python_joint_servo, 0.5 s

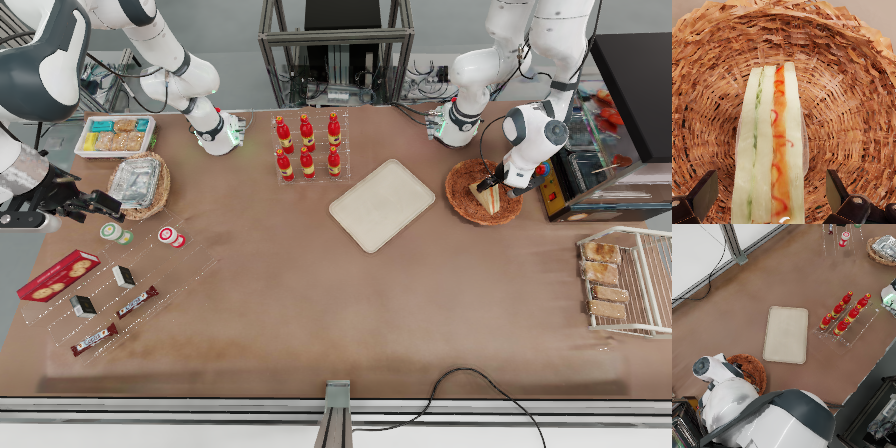R joints 10 -13 1 -167 -3 149 -14, 307 56 93, -8 -4 -100, 44 -90 0, 87. Camera 843 -492 1067, -37 -3 -93, 0 100 -3
arm.servo_j([0.170, -0.224, 0.017, -2.920, -0.051, 2.600, -0.243])
arm.gripper.move(0.087)

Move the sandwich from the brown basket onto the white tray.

arm.servo_j([0.170, -0.225, 0.017, -2.933, -0.052, 2.619, -0.237])
arm.gripper.move(0.007)
